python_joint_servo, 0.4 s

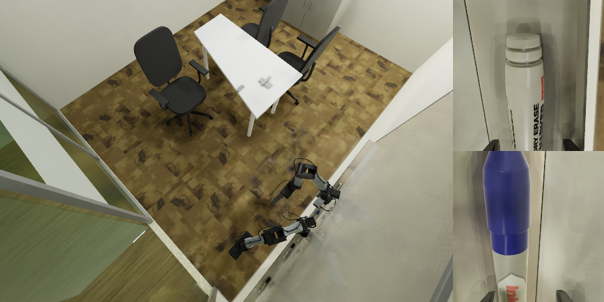R joints 61 124 91 -44 23 -35, 279 64 33, 45 1 -89, 89 6 45, 29. L joints 20 77 33 -24 11 112, 264 371 25, 42 -5 -91, -90 6 -42, 30. Camera -92 -374 1735, -27 29 -92, 72 69 0
right.servo_j([1.072, 2.159, 1.597, -0.764, 0.402, -0.607])
right.gripper.move(0.029)
left.servo_j([0.351, 1.342, 0.576, -0.415, 0.195, 1.952])
left.gripper.move(0.030)

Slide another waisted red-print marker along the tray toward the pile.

right.servo_j([1.071, 2.176, 1.550, -0.699, 0.395, -0.607])
right.gripper.move(0.030)
left.servo_j([0.356, 1.373, 0.552, -0.333, 0.175, 1.938])
